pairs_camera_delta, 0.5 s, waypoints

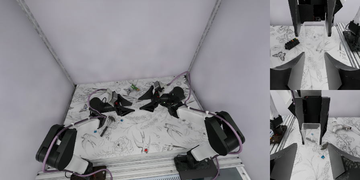R 35 73 658, -99 1 -13, -10 -73 68, 64. L -17 100 673, 99 -16 -6, 8 73 -67, 38. Camera 824, -3 -66 -75

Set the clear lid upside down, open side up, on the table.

R: position x=-26 y=-1 z=-8 rotation rx=+0.5 ry=-0.3 rz=+0.1 grip=+1 | L: position x=+0 y=-1 z=+0 rotation rx=+0.0 ry=-0.2 rz=-0.4 grip=-38
